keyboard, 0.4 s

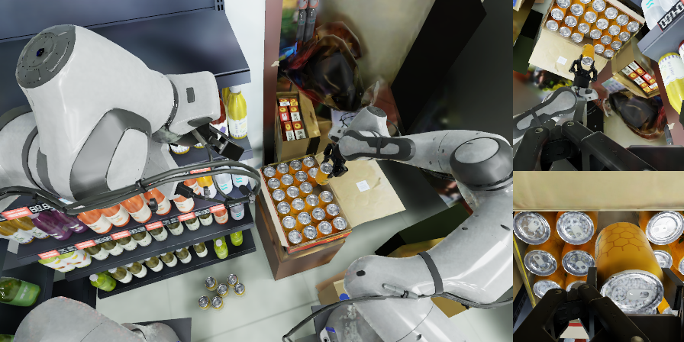R 302 982 650, -28 96 -6, 27 2 -96, 64. L -67 436 360, 36 84 40, -75 1 66, 89. Camera 410, 0 84 55, 100 0 0

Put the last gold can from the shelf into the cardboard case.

R> a1 f1 x41
